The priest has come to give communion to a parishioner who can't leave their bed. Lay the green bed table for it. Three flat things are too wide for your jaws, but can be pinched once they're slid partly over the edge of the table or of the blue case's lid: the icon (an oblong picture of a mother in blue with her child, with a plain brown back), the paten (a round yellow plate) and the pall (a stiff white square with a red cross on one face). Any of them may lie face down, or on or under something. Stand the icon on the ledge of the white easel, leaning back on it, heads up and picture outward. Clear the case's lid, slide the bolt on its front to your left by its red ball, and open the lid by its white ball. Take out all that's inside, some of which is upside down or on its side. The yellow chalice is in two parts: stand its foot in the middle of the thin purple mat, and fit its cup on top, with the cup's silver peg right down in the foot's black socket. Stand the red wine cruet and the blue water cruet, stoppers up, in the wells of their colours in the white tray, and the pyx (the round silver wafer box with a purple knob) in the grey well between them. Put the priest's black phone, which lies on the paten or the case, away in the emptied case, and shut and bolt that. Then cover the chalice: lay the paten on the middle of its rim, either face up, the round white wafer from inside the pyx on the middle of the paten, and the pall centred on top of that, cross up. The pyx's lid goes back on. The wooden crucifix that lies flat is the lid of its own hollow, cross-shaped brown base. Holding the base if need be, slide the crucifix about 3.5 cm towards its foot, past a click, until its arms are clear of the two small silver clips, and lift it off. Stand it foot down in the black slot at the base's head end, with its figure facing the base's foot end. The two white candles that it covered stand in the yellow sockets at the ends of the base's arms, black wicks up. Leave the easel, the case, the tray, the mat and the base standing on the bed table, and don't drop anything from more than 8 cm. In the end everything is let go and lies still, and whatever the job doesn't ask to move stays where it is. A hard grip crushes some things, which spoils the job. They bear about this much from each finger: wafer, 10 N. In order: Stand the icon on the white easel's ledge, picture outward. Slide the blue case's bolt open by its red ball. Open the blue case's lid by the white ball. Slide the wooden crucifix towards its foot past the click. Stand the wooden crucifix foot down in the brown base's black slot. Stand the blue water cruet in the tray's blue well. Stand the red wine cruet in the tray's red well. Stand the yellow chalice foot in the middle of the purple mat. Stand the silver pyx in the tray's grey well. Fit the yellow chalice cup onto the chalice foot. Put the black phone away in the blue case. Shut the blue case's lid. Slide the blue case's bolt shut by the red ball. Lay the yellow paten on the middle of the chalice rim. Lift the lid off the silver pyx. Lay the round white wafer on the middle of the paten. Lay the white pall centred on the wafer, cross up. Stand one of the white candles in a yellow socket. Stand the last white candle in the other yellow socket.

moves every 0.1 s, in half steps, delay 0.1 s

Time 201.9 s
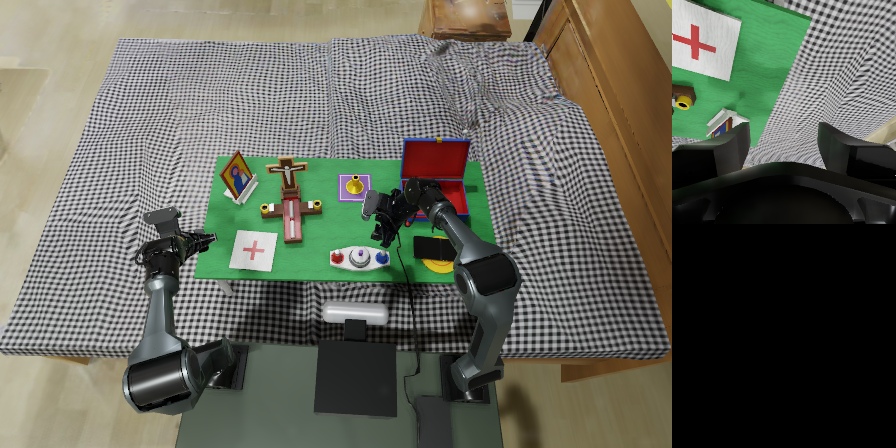C562 R534740374467594509471499404048 L413727356484585550405500470061

R537464545502534500490
R539474548502534502490
R542476556502538502490
R533480547502530502493
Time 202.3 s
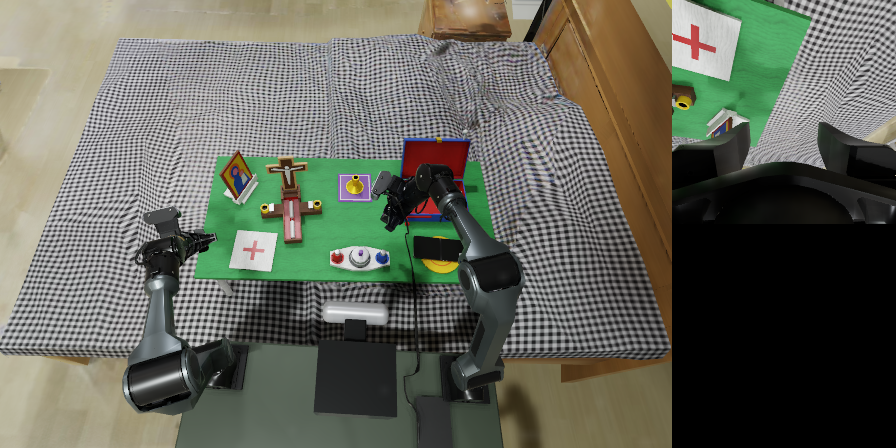C562 R540734382470594514451498413033 L413727356484585550405500470061

R540482554504532500500
R544484560504536500500
R553486573504546500500
R558488577504550500500
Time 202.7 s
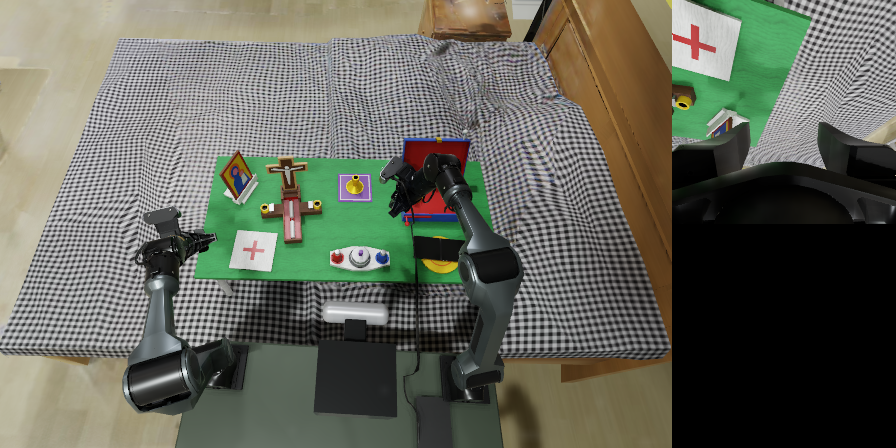C562 R547732390473595519436497423028 L413727356484585550405500470061

R558494577506550499500
R558498577506548499500
R558508577508548499500
R558512577508548499500
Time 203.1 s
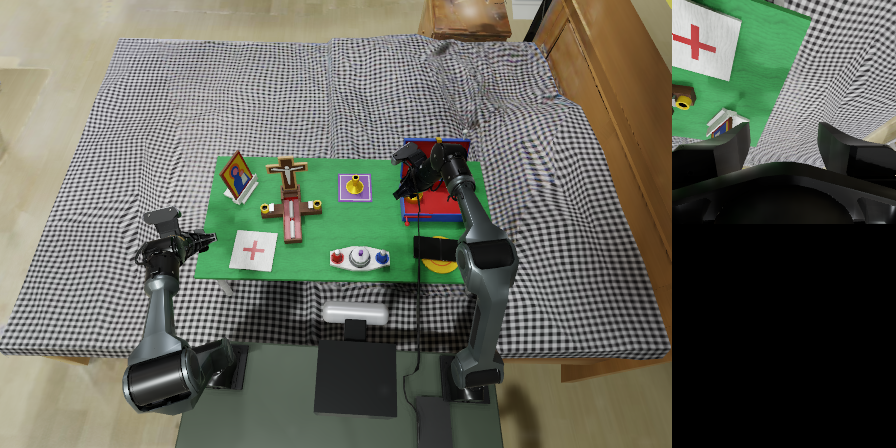C562 R556734402480595524417496444028 L413727356484585550405500470061

R555522573510546499500
R549524570512542499500
R538514559514534499500
R527510552514526499500
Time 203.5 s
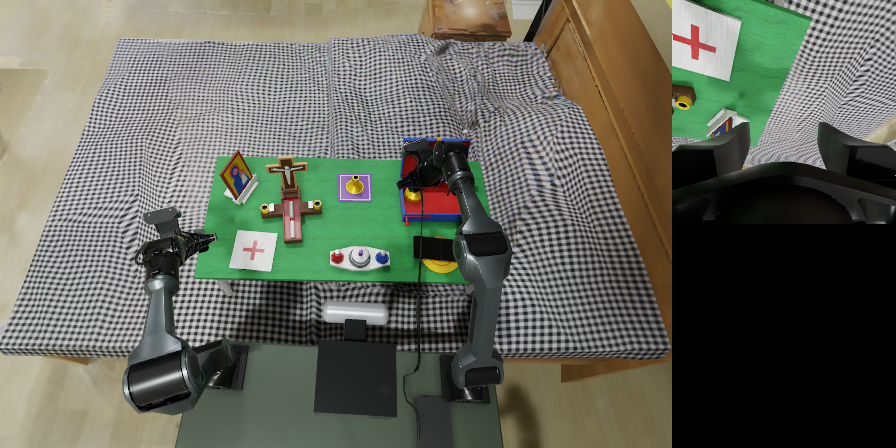C562 R564743410487596525406496466028 L413727356484585550405500470061

R520504544516520496500
R518500540516516496500
R516496539518512496500
R513490535518510496500
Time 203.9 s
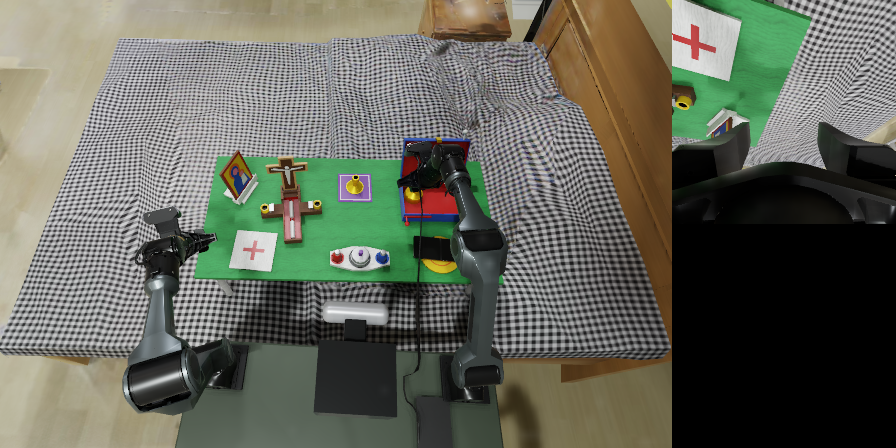C562 R566749413490596525403496477028 L413727356484585550405500470061

R513486533516508496500
R513486529516508496500
R513488529514508497500
R515484531516508496500
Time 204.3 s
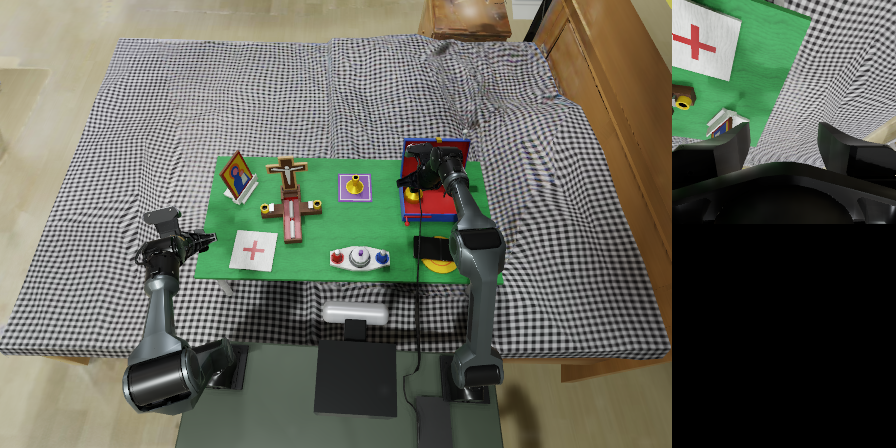C562 R567752414491596526402496482028 L413727356484585550405500470061

R513482529516506496500
R511474529518502494500
R509470527518500494500
R509470525516500494500
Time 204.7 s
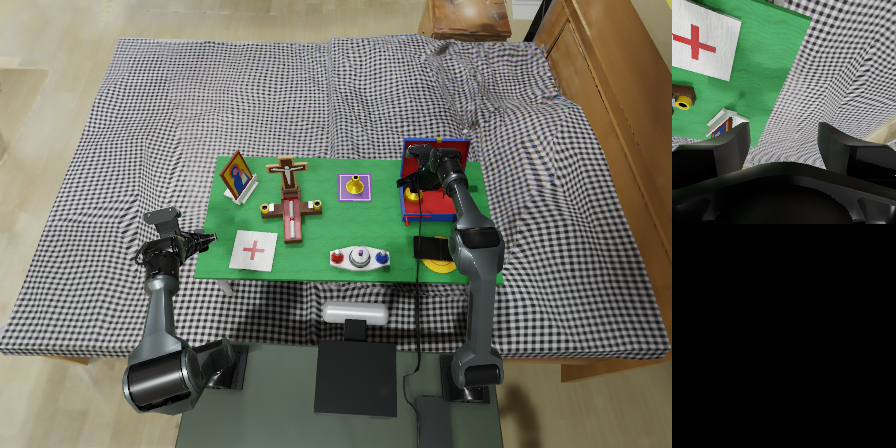C562 R568754415492596526401496485028 L413727356484585550405500470061

R506470523516500496500
R506468523516500496500
R506468523516500496500
R506470520514500497500
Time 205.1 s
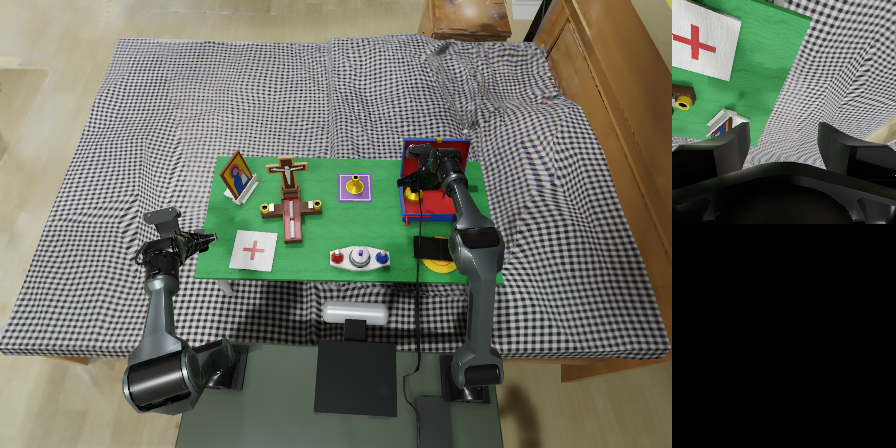C562 R568754416493596528401497485028 L413727356484585550405500470061

R503476512510500497500
R501484506
R500494502
hold
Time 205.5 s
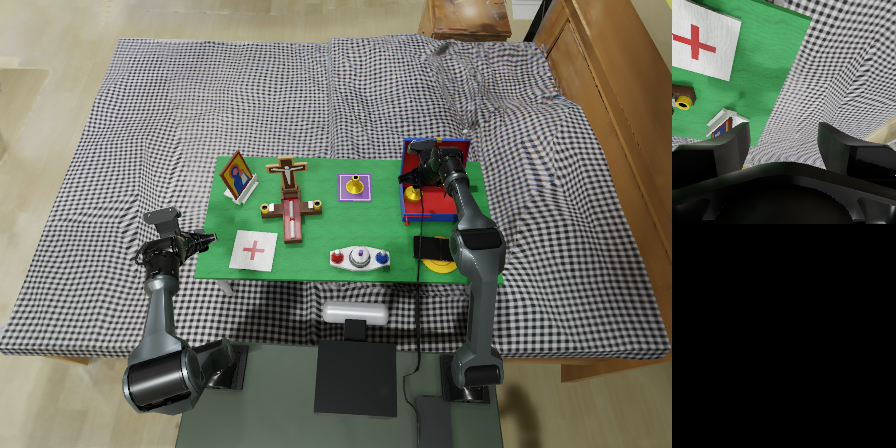C562 R569750418494594533401499485028 L413727356484585550405500470061

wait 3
R496512502
R496524504
R497530506
R497534506
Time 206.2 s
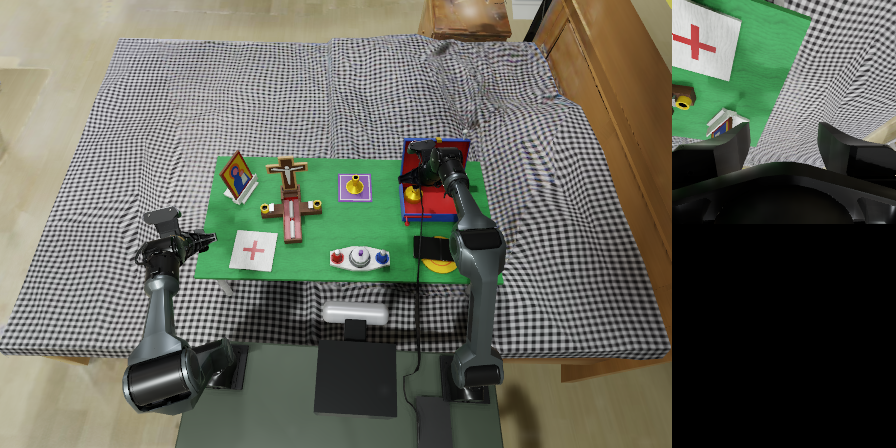C562 R569751419494594534401499485028 L413727356484585550405500470061

R496536504
R496528502
R496524502
R496524502
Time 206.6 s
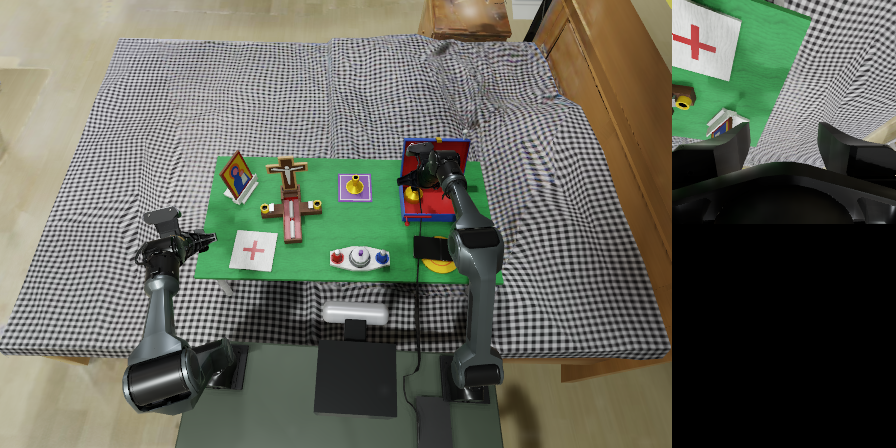C562 R569755420494594534401499485028 L413727356484585550405500470061

R496526502
R496528502
R496522500
R498516500
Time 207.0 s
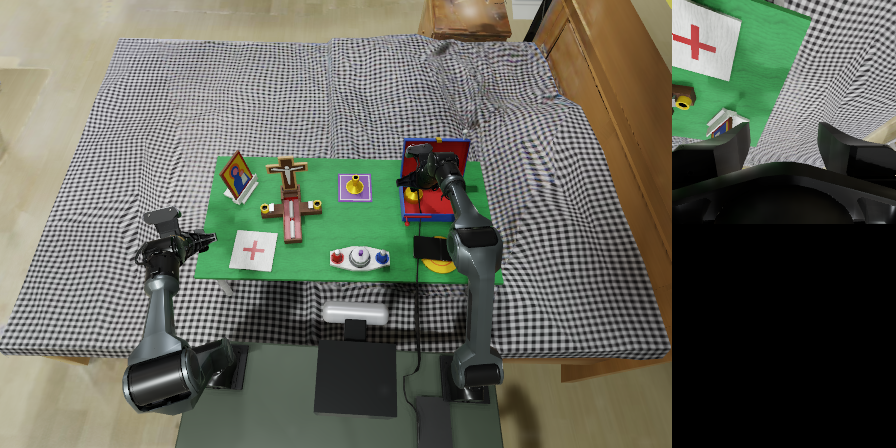C562 R569757420494594534401499485028 L413727356484585550405500470061

R498512498
R498510498
R498510498
R498508498
R498508498
R498506500
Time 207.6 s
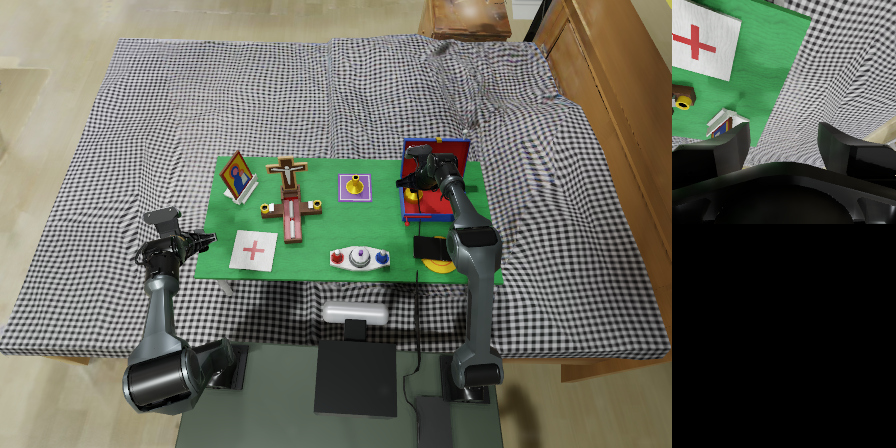C562 R569759420494594533401499485028 L413727356484585550405500470061

hold
hold
hold
R500496500
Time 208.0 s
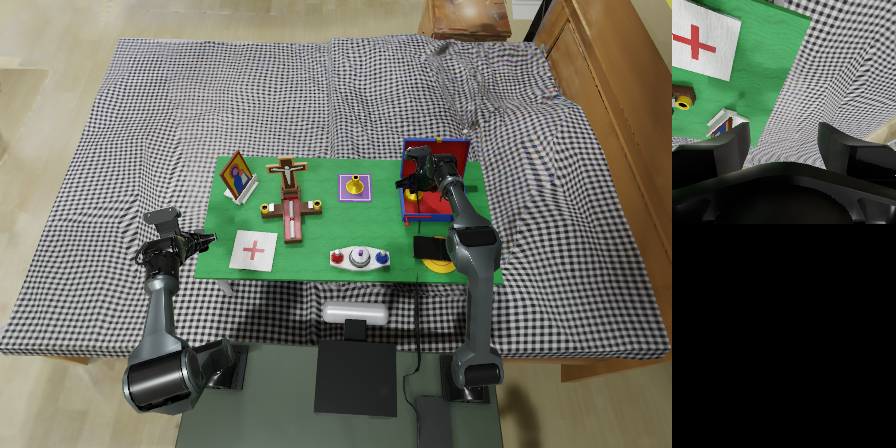C562 R569760420494594533401499485028 L413727356484585550405500470061

R498496500
R500496502
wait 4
R500498500500500500495
R500498500500500500495
R500500500500500500490
R500500498500500500490
R500500498498500500490
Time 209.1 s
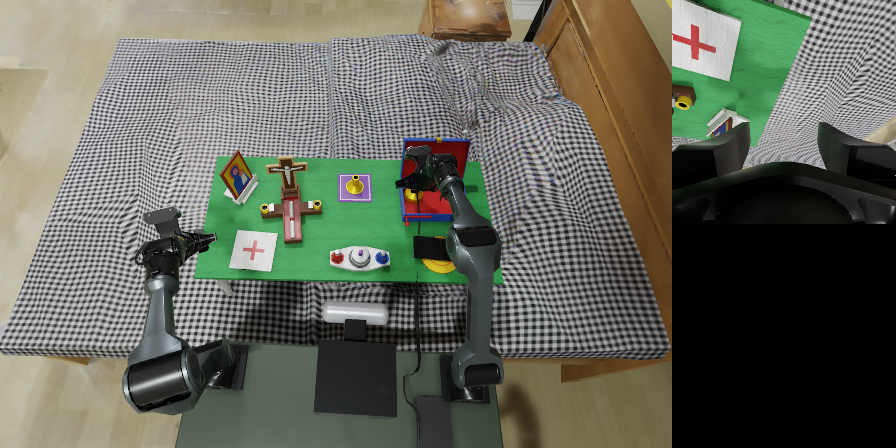C562 R568759420494594533401499485018 L413727356484585550405500470061

R500500500500500500492
R500500498500500500494
R500502498498500500495
R500502498498500500495
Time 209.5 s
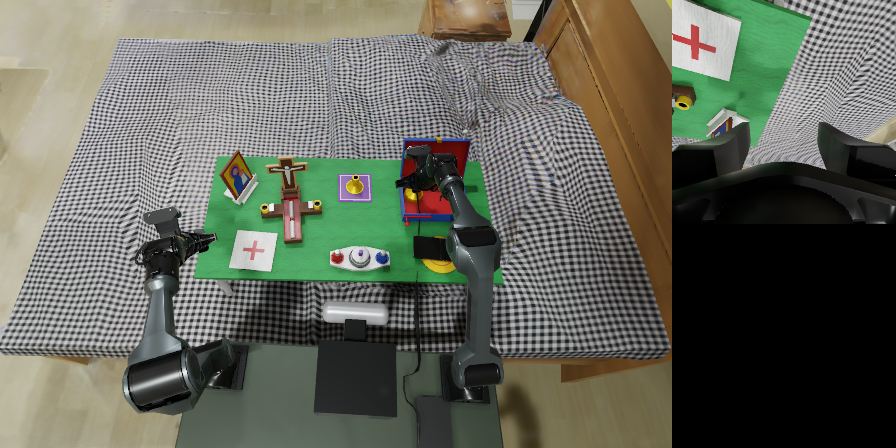C562 R568759420494594533401499485010 L413727356484585550405500470061

R500502498498500500495
R500502498500500500505
hold
hold
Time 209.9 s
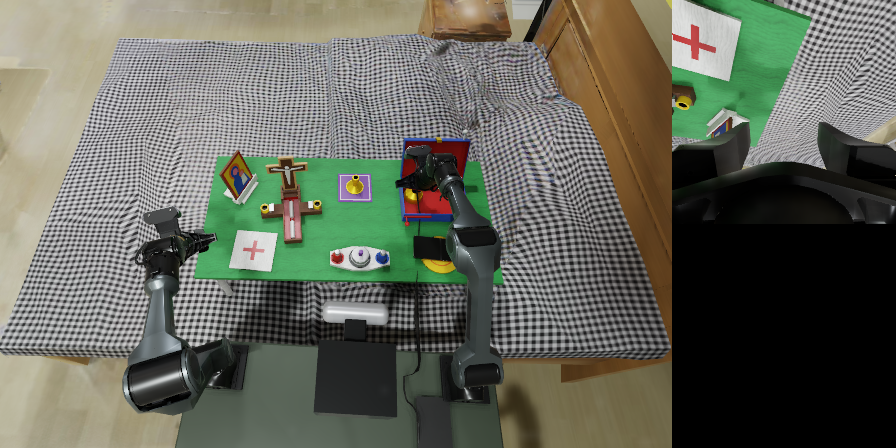C562 R568759420494594533401499485010 L413727356484585550405500470061

hold
R500476498 L523492512499496490516
R500452498 L547486524498492480516
R485428493499504508500 L568482534495486470508
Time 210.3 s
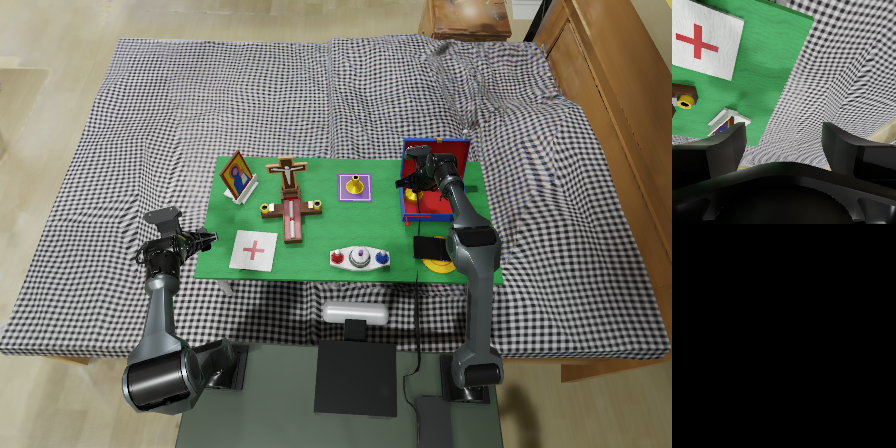C562 R568759420494595532401499485010 L415726357485585550405502470072

R469408495502510516500 L576482539492482465500
R468416497504510518500 L563486530493484469500
R453430493501516526500 L567488528492484465500
R441440488499518532500 L573490531492482463500
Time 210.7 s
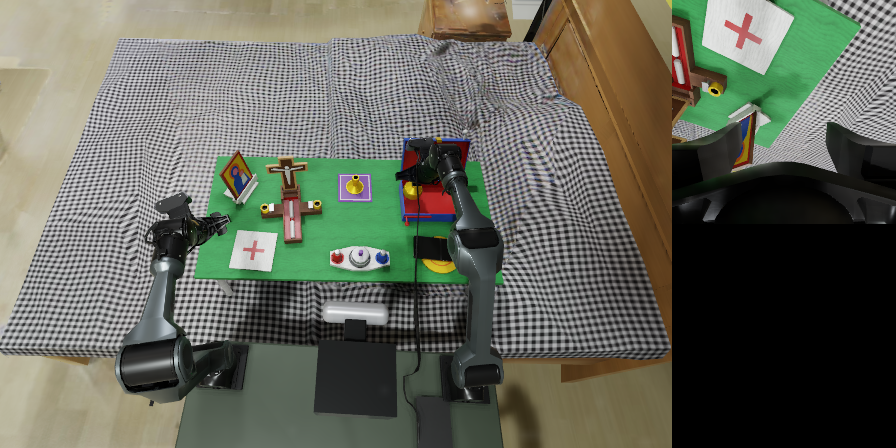C562 R566749419490594531401494489010 L425723363495588547409515462076

R445454489499516528500 L561492524495486468500
R441454488499518532500 L565492526495484466500
R438456486500520536500 L573490529494484462500
R451464489499516530500 L560490522493488469500
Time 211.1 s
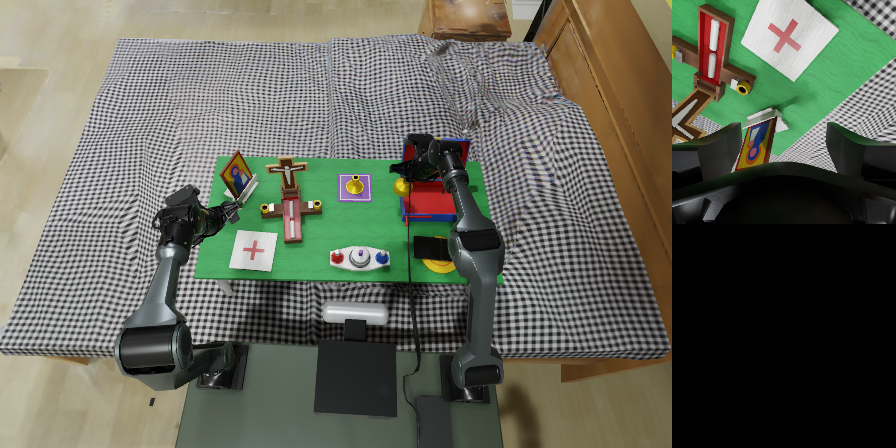C562 R558742416480593531402479499010 L434722369506589545416528454076

R445464491501518532500 L565490524493486467500
R439462492502522536500 L573490527492484463500
R449468495501518530500 L560490520495488468500
R443466496501520534500 L566490522494486464500
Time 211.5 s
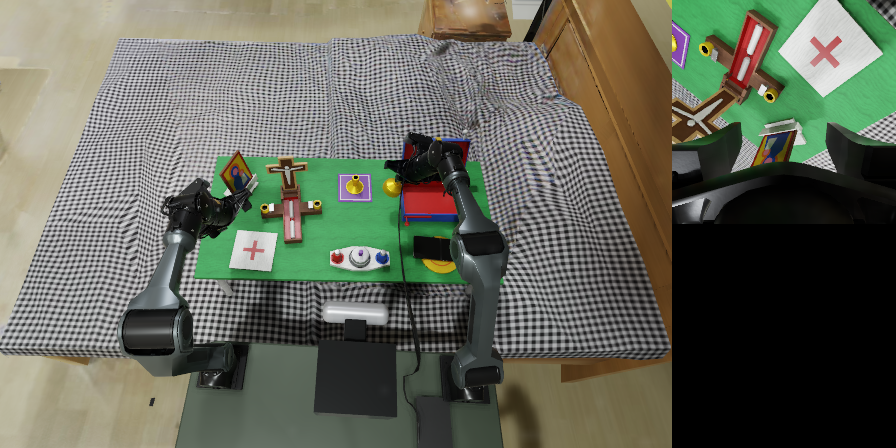C562 R550739414469590532407465509010 L444722374516589543426540446076

R439464494500522538500 L575488527494484460500
R449468497501518532500 L562486520497488468500
R443466496501520534500 L567486526496484464500
R437466494502522538500 L573484531496484460500
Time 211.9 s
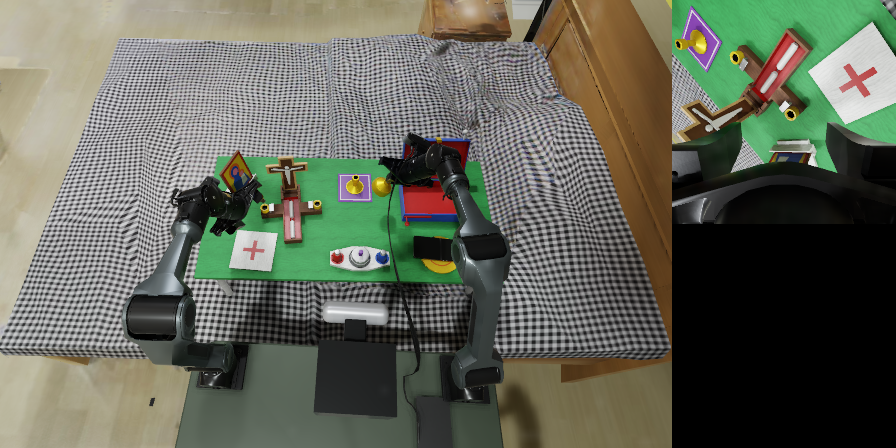C562 R543736412460585534414452519010 L453723378527587541437548439076

R447470497501518532500 L561482526499486466500
R443470498500520536500 L567480528498484462500
R439468496500522540500 L575480531498482458500
R450472499501518534500 L563480526499486466500
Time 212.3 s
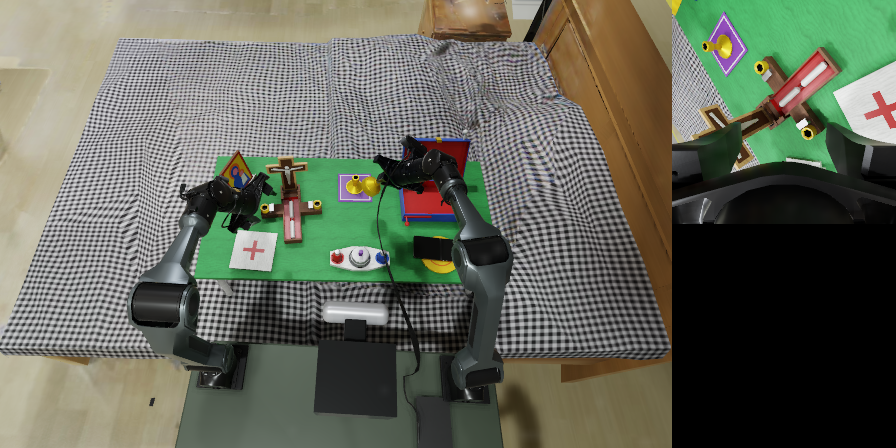C562 R536733410452579537424441527010 L462724383537583542450555433076

R445472497502520536500 L567480528498486462500
R439470496500522540500 L575478531498484458500
R450474499499518534500 L565474524498486464500
R445474497499520534500 L571474527498486462500
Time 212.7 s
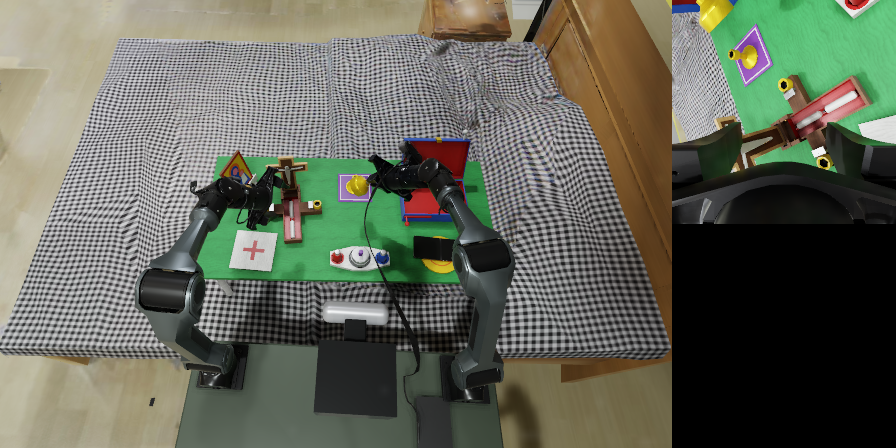C562 R528731408443571542438430536010 L471725388546577543465561428076

R441474494500522538500 L577474531498484458500
R449476495501518532500 L567472526498486464500
R445480493499518534500 L569474525498486462500
R445482493499518534500 L569472525500486462500
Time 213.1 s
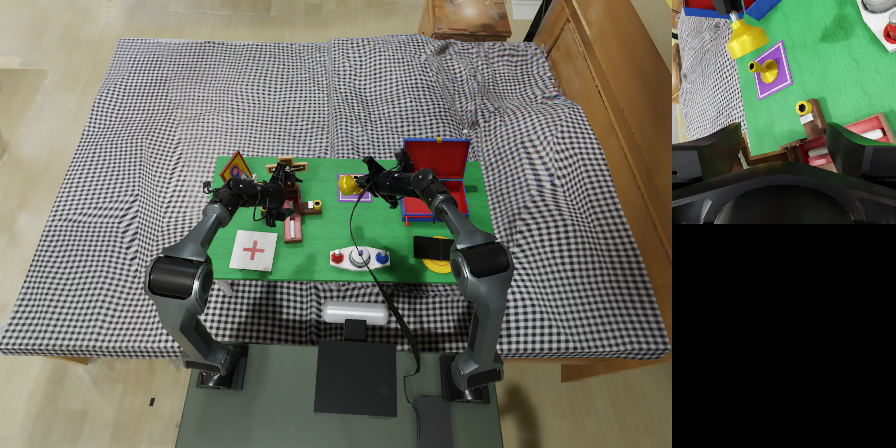C562 R520730406438563547453422542010 L480727393554571545481563424076

R447484493499518532500 L569470525500488462500
R461486496498510524500 L564468522501490466500
R476484500500504516500 L556464517501492470500
R486482501501500510500 L549462511503496472500
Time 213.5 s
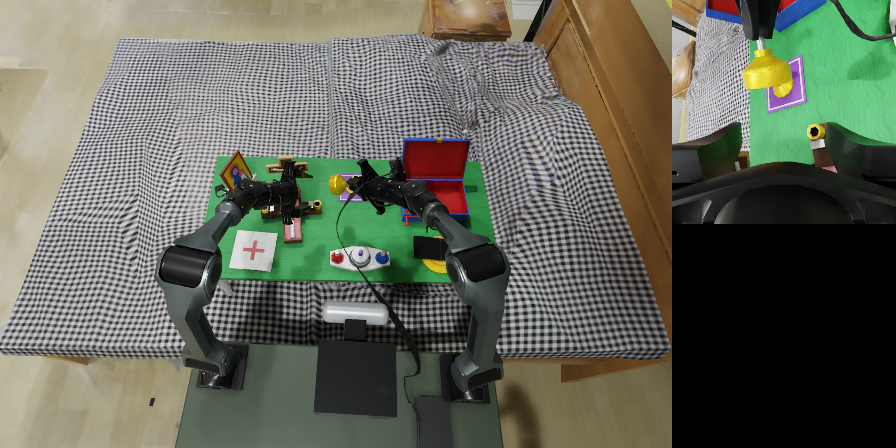C562 R514730405436556553466418546010 L489730398559565549496563422076

R488486499501498508500 L543458508504498476500
R488486497499498508500 L539456504504500478500
R487486495499498508500 L536454502504500478500
R487488495499498508500 L536454500504500478500
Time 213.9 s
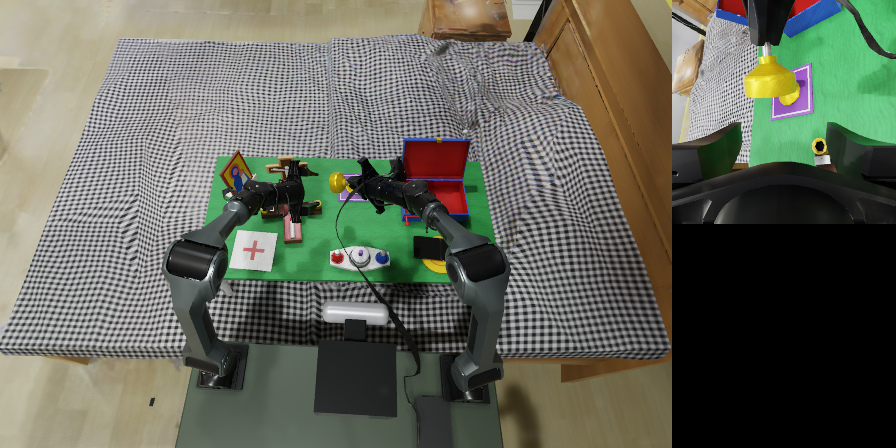C562 R515729406437555555468417546010 L493731401560561551503562422076

R489490495499496506500 L536452498504500480500
R491494495 L536450498504502480500
R494496497 L532448497504504480500
R498496500 L527446493504504481500
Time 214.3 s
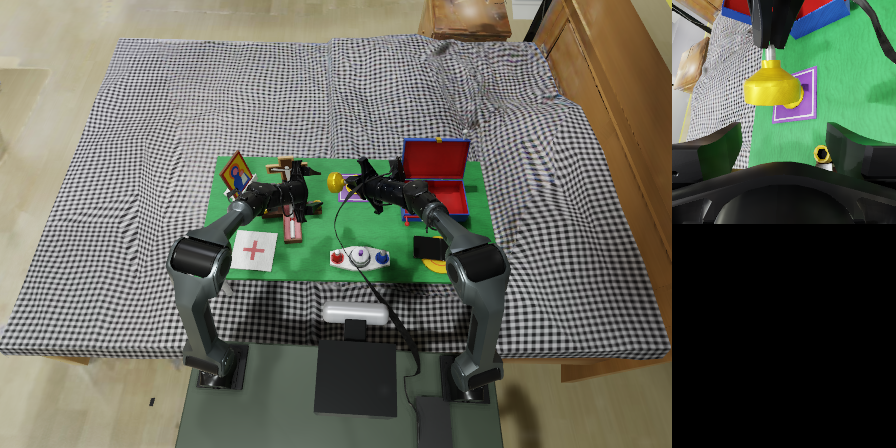C562 R513729405435553554470417546010 L495733402561560553507562422076

R500496502 L525446491504506483500
L523444490505506485500
L523444490505506485500
L523444488505506485500
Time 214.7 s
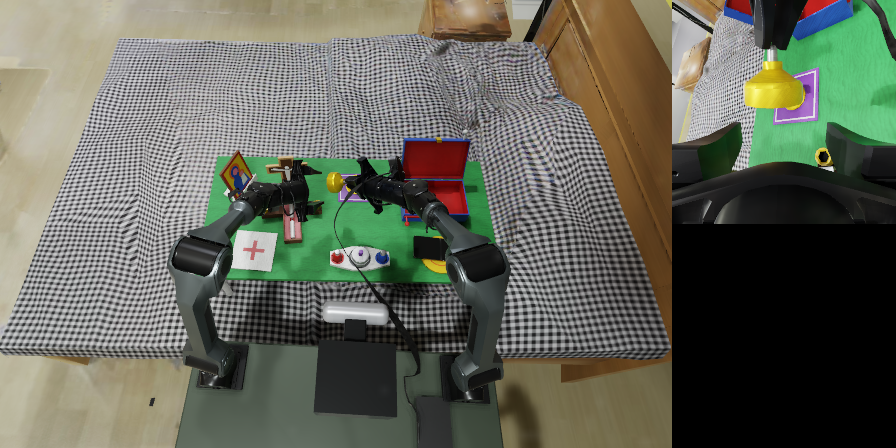C562 R513728405434553553470416546010 L495733403561559553508562422076

L521450488505506485500
L517460488503506488500
L511474493501504492500
L506488495
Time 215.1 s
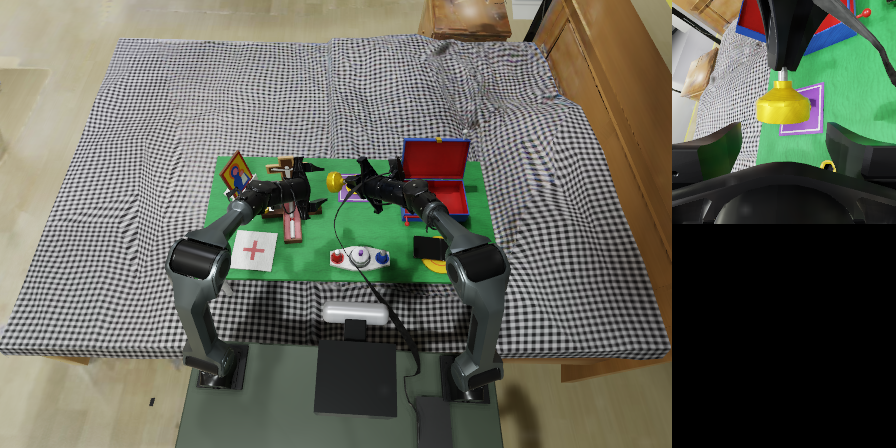C562 R513728405434553553470416546010 L498727402565555553511562422076

hold
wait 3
L507508507
L516514515
L524520520
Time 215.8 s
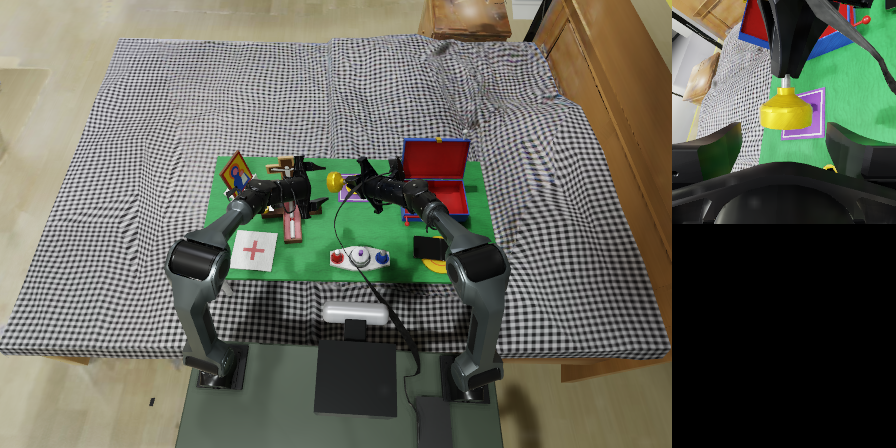C562 R513728405434553553470416546010 L499726402566553553510563423076

L526530522
L522534522
L516530523
L512526523502496504500
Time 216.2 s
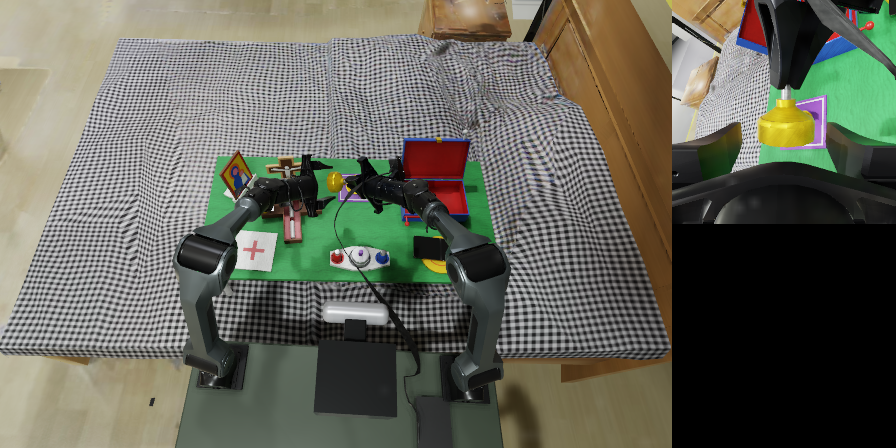C562 R513728405434553553470416546010 L503728404567553551510562422076

L506520518502496504500
L504516516
L505516514
L508518515
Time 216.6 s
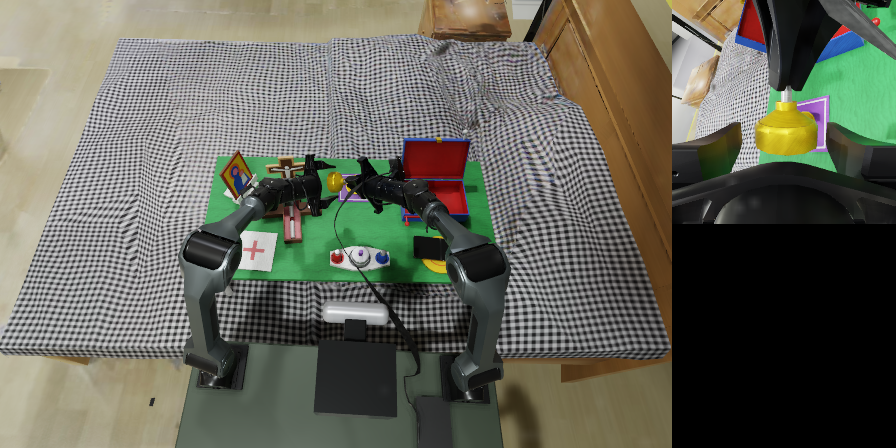C562 R513728405434553553470416546010 L505730406567553552511562423076

L508520515
L505516514
L501512510
L499508508
